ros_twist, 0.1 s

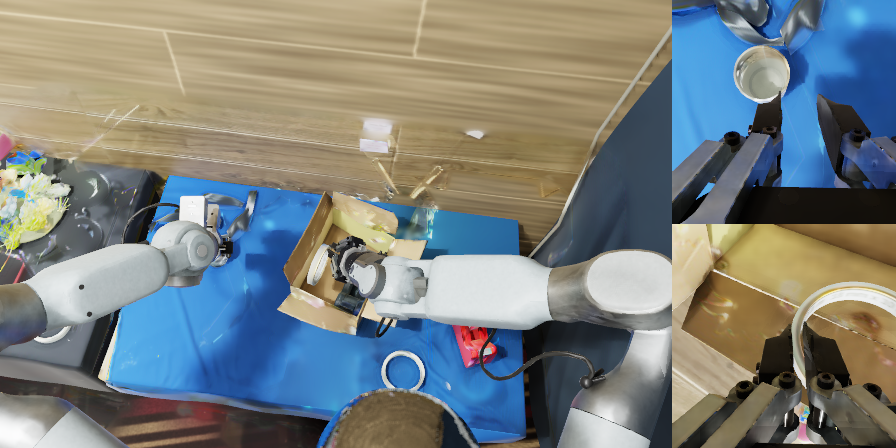R 544 93 137, 55 42 -72, -83 27 -48, 7. L 533 331 116, 45 4 -89, 8 -100 0, 23. Camera 42 53 1181, 47 3 -88, 10 -99 2

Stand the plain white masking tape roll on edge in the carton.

right_twist: {linear: {x: 0.001, y: 0.034, z: -0.114}, angular: {x: 0.00, y: 0.00, z: 0.00}}
right_gripper: {position: 0.000}
left_twist: {linear: {x: 0.000, y: 0.000, z: 0.000}, angular: {x: 0.00, y: 0.00, z: 0.00}}
left_gripper: {position: 0.023}
